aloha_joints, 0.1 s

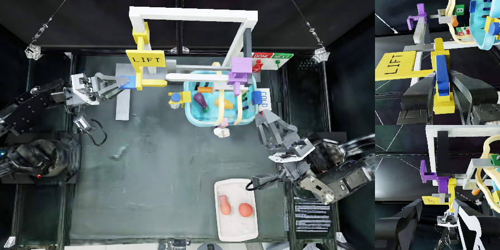R joints 29 -36 48 -94 82 14, 87 -197 387, 78 62 3, 2 3 -100, 43. L joints 50 -26 51 -116 47 -142, 189 145 330, 15 -99 1, 4 0 -100, 14. Camera 1 -1 899, 14 -3 -99, 0 -100 3
[0.877, -0.453, 0.895, -2.019, 0.813, -2.472, 0.24, 0.500, -0.634, 0.832, -1.638, 1.429, 0.237, 0.71]

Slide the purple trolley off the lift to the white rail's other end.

[0.875, -0.423, 0.933, -2.068, 0.833, -2.409, 0.00, 0.505, -0.622, 0.842, -1.623, 1.425, 0.240, 0.73]
